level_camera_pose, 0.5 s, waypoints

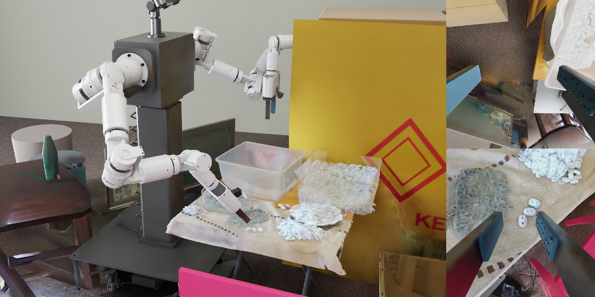R 70 835 1596, 58 78 25, 42 -3 -91, 40. L 214 644 2231, -1 100 0, -32 0 -95, 94. Camera 890, 0 34 94, 100 0 0
R518709649558578525542497409040 L553661808499600500468500405094

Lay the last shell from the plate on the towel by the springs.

R512700646558578524542497409040
